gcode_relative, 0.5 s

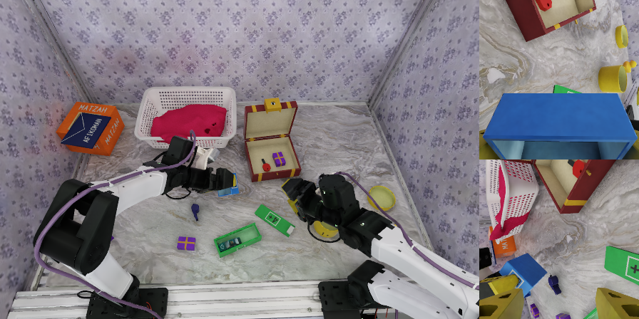R 242 -131 148, 64 52 -56, -36 -44 -82, 49. L 298 46 114, 13 -80 -59, -29 -60 75, 68. Camera -122 35 848, 57 -4 -82, -4 -100 2

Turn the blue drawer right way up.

T1 G91 G1 X-25.6 Y-123.6 Z-0.7 A-22.8 B12.3 C-3.7 S47.8
T2 G91 G1 X2.2 Y-7.9 Z-36.0 A37.6 B22.2 C31.9 S57.4
